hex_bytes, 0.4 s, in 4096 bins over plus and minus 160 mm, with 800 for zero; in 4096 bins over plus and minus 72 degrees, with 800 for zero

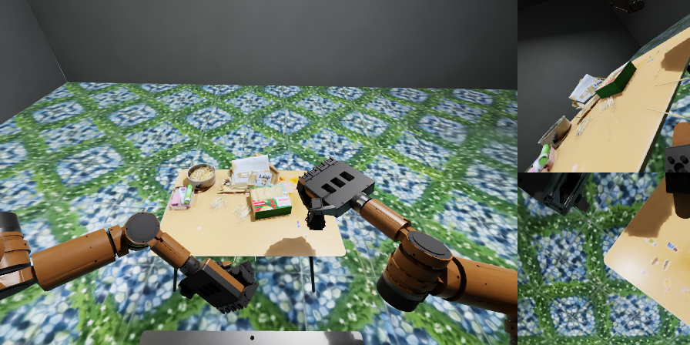R 166 556 473, 0 100 0, -9 0 -100, 25, tips -96 -79 144, -87 -102 145, -63 -118 143, -37 -90 43, -19 -109 35. L -51 710 380, 31 34 89, 94 0 -33, 25, tips -96 80 143, -86 101 142, -65 120 140, -37 91 43, -18 109 35. Base. Camera 701, 1 65 76, 100 -2 0

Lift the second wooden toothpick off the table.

800800800800800800D5080080080080080080080080080080080080080080080083B7E589B800800800D73800800800800800800800800800800800800800800800800800800
